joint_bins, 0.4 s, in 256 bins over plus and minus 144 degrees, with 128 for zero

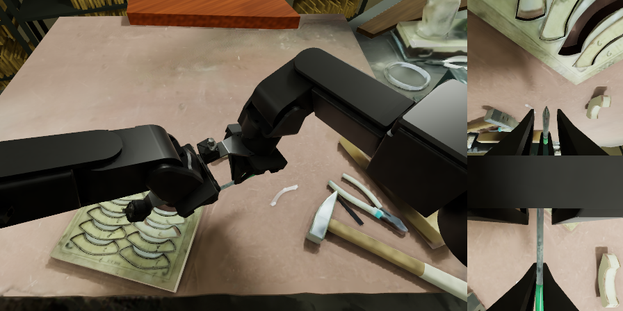R joints -94 11 99 -46 -75 82 45, 516 -19 91, -17 33 -93, 89 46 0, 7. L joints 103 -26 -113 93 -79 0 51, 487 35 84, 18 -33 -93, 88 47 0, 25. Camera 275 -7 500, 58 -1 -81, -1 -100 0

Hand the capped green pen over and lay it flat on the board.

128 128 128 128 128 128 128 112 128 128 128 128 128 128 128 0
